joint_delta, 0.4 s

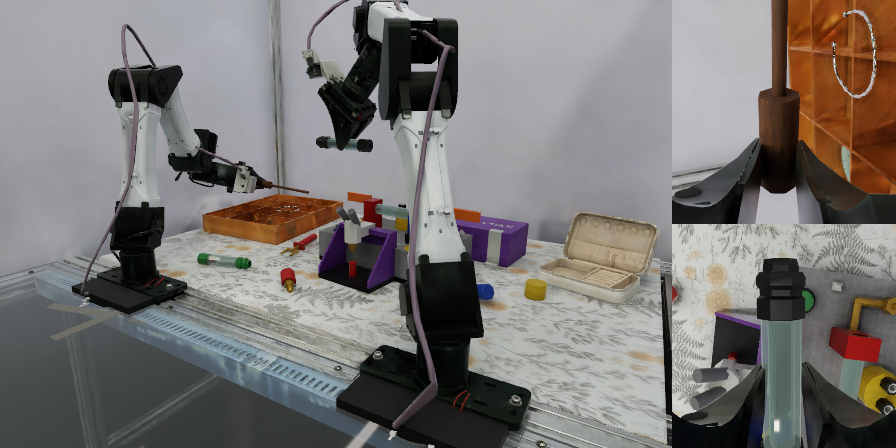R joints 40 118 135 -78 -27 -45, 309 35 276, 6 64 -77, 100 1 9, 21. L joints 26 102 48 27 56 106, 454 399 134, 81 -51 -28, -30 5 -95, 20. Camera -482 -471 350, 81 53 -26, 55 -84 -1

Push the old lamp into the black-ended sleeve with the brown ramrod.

R557540454617545571479 L505531489578523473480
